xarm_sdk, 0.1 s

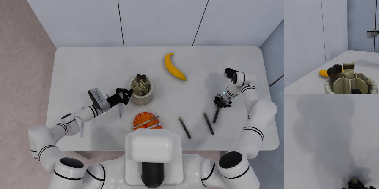R 359 -391 10, -4 1 -100, -40 -92 0, 11. L 411 67 126, 53 -81 -25, -84 -55 0, 0. Camera -35 30 1269, 35 -1 -94, -3 -100 0
right.set_servo_cartesian([358.8, -391.2, 9.5, 179.9, 2.4, -23.4])
right.set_gripper_position(148)
left.set_servo_cartesian([410.6, 66.6, 126.3, -179.7, -75.5, -57.2])
left.set_gripper_position(0)

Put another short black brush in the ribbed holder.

right.set_servo_cartesian([359.4, -391.4, 11.9, 180.0, 2.0, -23.4])
right.set_gripper_position(0)
left.set_servo_cartesian([410.7, 66.6, 126.2, -179.7, -75.5, -57.2])
